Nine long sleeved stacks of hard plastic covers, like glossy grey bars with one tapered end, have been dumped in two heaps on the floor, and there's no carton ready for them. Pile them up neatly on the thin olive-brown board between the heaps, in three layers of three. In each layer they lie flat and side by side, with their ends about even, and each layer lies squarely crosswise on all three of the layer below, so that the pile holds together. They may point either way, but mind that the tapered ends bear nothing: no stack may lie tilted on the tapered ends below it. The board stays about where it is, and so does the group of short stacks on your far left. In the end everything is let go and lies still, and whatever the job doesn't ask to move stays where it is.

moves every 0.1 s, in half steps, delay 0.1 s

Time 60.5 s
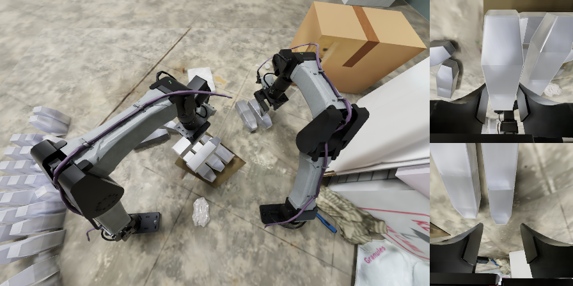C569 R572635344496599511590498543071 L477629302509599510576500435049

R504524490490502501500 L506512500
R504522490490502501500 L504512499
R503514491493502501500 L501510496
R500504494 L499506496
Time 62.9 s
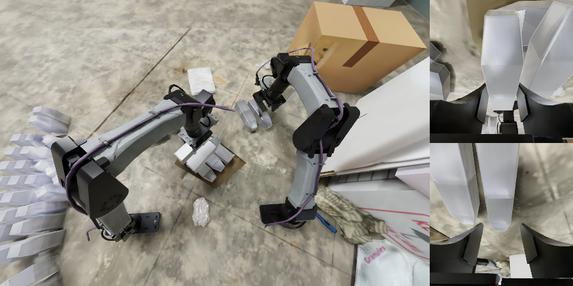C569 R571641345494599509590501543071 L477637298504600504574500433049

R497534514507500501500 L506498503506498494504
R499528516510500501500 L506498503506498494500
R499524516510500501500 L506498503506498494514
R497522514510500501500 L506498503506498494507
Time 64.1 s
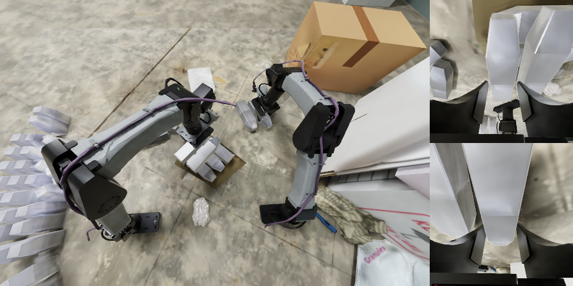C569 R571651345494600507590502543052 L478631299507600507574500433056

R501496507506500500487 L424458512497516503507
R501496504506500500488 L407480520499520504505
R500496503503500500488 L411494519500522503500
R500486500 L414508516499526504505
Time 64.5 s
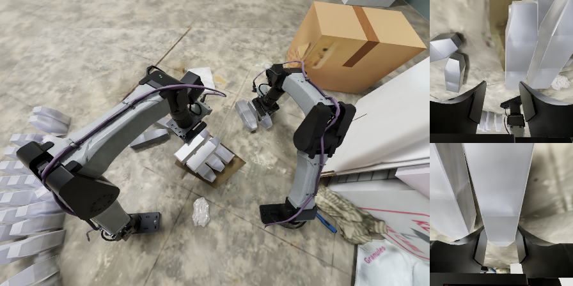C569 R571651345494599508590502543049 L469625302506600507572501430063

R501476496499500499490 L418514520500528503505
R501468493 L420516524501528501500
R501450493497500500490 L417514527503528500505
R501434490 L415512529503530500505
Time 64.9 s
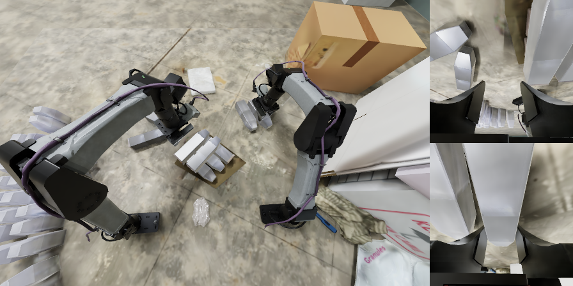C569 R571650345494599509590502543049 L455629304503600504565501424068

R503426486494500500490 L421512529503528500500
R498424482494500500490 L420514527503530500505
R494420477494500500490 L418516526501530501505
R491426477 L420514524501530501500
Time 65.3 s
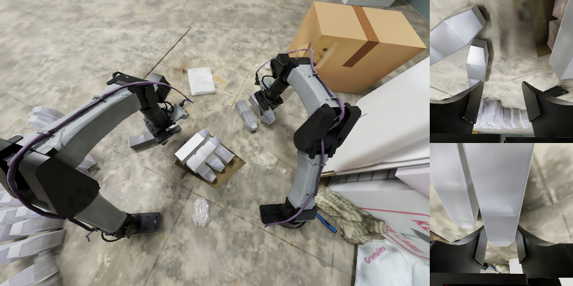C569 R571640347493599513590500543049 L442633307503600502557500418075

R470442462494510500490 L420512527501528501505
R450460445496520501490 L415516526501530501500
R452482441492524500490 L431514522501526501500
R439472445501526499490 L441518517500524503500
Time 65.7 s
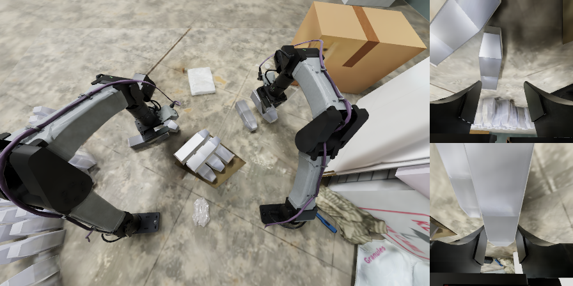C569 R569633342493599510593502538049 L430635311503600502549501413081

R436462454510530499490 L449518514499522501500
R437468441508536497490 L449522514497520503500
R456470465508530497490 L460520509497514503500
R459476468508530497490 L473520504494510503500
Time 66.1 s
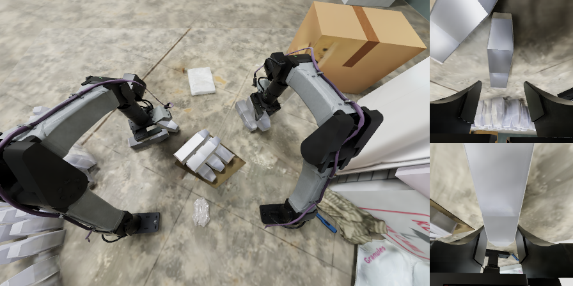C569 R559631331494599508596504527049 L422636313503600503542502409081

R457484461507534496490 L486518500493508501500
R450486439503536494490 L489516497493506501500
R453480451506530494490 L491516497493506501500
R450476454507530496490 L491516497493504501500
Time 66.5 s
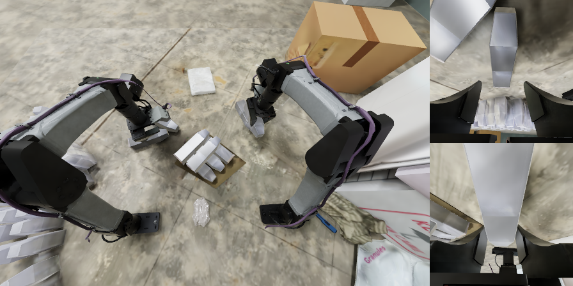C569 R553632324496600507599503514049 L421637314502600504540502408081

R453480451507536496490 L490516496493504501500
R450484439506538494490 L490516496493504501500
R459482454506532494490 L491516497493502501500
R457482452506532494490 L493514496493502501500
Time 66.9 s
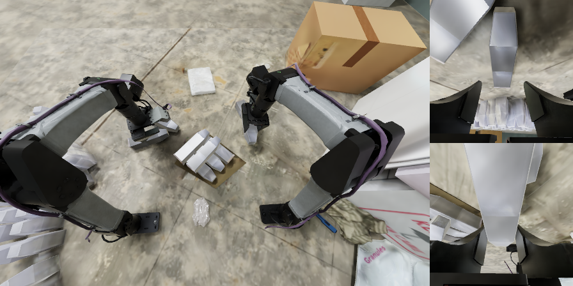C569 R543631313498600507600503499049 L421637314502600503538502408081

R457484449506536494490 L496506496
R453488437504540493490
R462486451506532494490 L499496499
R462486451507534493490 L500496497
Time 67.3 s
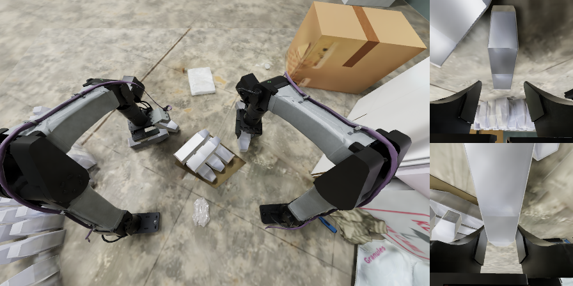C569 R535631304499600507599502485048 L420639313502600501537500407081

R462486448507536493490 L500496497
R456488437506540491490 L500496497
R463488449506532494490 L500496497
R467488448504534493490 L500496497
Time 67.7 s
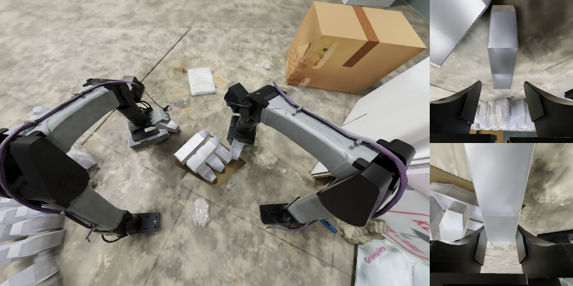C569 R527630296501600508596501472048 L420639313502600500537500407081

R469488444506538491490
R461490434506540489490
R471488444504530490490 L500496503
R477488444503532489490 L500496503
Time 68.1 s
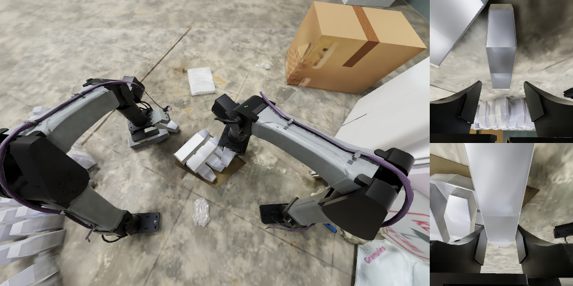C569 R519630289502600509592502460048 L420639313502600499537499407081

R487490445501534487490 L500496503
R490490442501534487490
R493490445501528487490
R498490453501526487490
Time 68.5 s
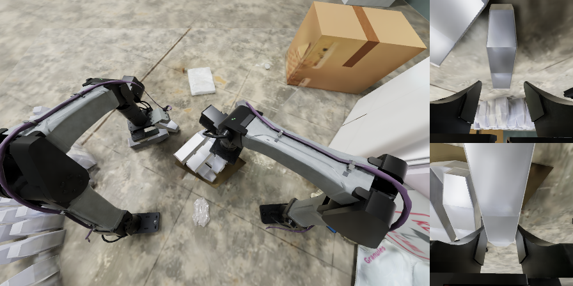C569 R510630280503600509585503447048 L420639313502600500537499407081

R504490465504522487490
R508490469504518487490
R508490472504514487490
R513490473501514487490
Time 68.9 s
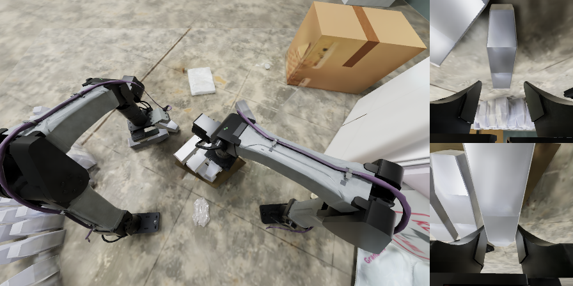C569 R506631276503599510580503440048 L420639313502600500537499407081

R515490476501512487490
R514490477503510486490
R513490476503508486490
R514490480503506486490
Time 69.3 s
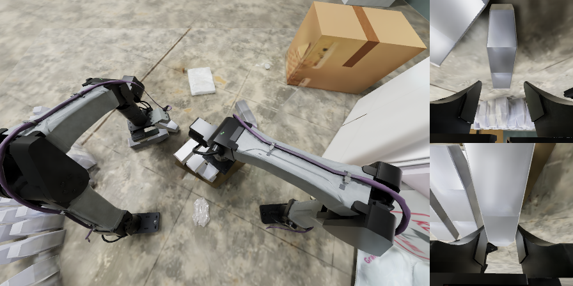C569 R504631274504599510576503436048 L420639313502600500537499407081

R517490486501506487490
R521490490501504487490
R521490493501502487490
R523490491501500487490
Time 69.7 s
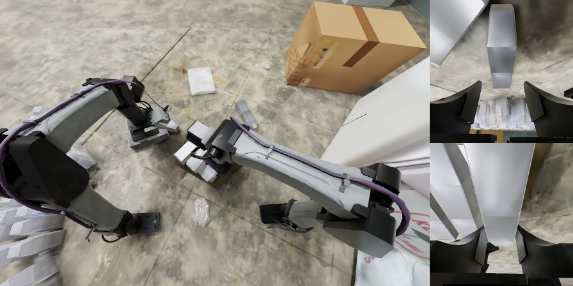C569 R503631272504599509575503434048 L420639313502600500537499407081

R523490491501500487490
R518490493503500489490
R513490496503500491490
R507492499
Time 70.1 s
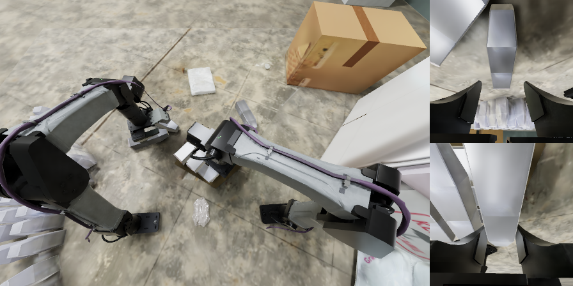C569 R505630272508599509575500434048 L420639313502600500537499407081

R506494500
hold
hold
hold
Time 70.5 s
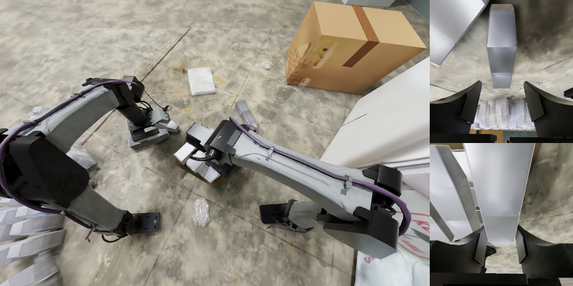C569 R506629271511599510575499433048 L420639313502600500537499407081

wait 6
R486508503500500506490 L497514506503500500500
R475516506500500508490 L496528510506500500500
R466526509499500510490 L496542510
R459534507497500511490 L497554509504502499500
R456538510493500510490 L500554506
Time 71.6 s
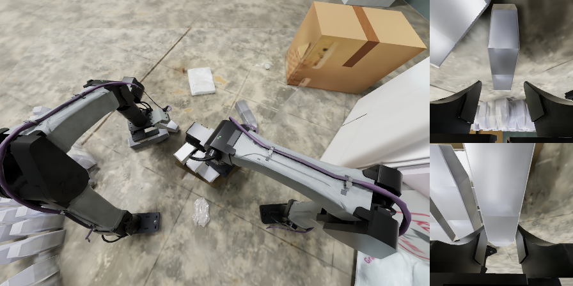C569 R505629272509599511575501434048 L419641313502600501538500407081

R456544510492500506490 L500554506
R458542514492500506490 L500552503500504500500
R458536517494500506490 L500550503
R463530517494500506490 L500542503499504501494
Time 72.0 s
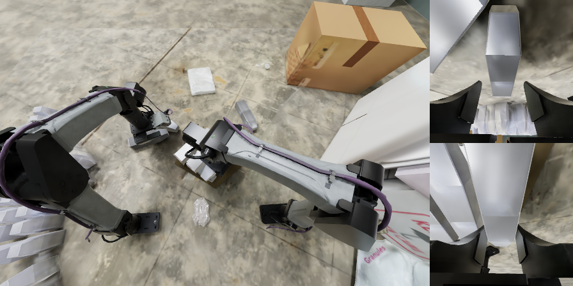C569 R502632273508599510575501434048 L419645313502600502538501407081

R468532516494500506490 L499538499497504500494
R475532511496500504490 L500534497496502501477
R480530506494500503490 L500532497496502501480
R482528504494500503504 L500532497497502500468
